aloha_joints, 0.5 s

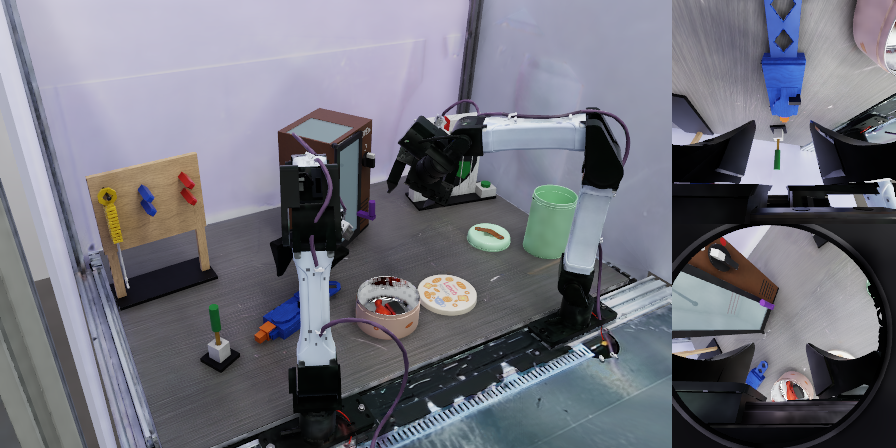R joints 42 90 80 -46 38 74, 344 -102 205, 74 -17 -65, -52 -76 -40, 87. L joints -25 106 86 -70 -2 47, 303 204 101, 1 3 -100, -95 -32 -2, 83. Camera -624 606 853, 75 -40 -52, -47 -88 0
[-0.431, 1.846, 1.501, -1.227, -0.038, 0.813, 0.95, 0.731, 1.579, 1.402, -0.803, 0.671, 1.294, 0.99]

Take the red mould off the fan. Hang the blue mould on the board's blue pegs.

[-0.471, 1.937, 1.550, -1.208, -0.030, 0.754, 0.96, 0.420, 1.367, 0.738, 0.303, 0.588, 0.303, 1.00]
